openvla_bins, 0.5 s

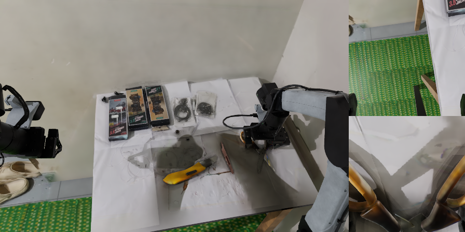R 303 103 842, 0 63 78, 100 2 -1, 95. L -341 79 600, -1 28 96, 100 -1 1, 97. Camera 742, 0 -62 -79

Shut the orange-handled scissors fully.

128 128 128 128 128 128 247 128 128 128 129 128 128 254
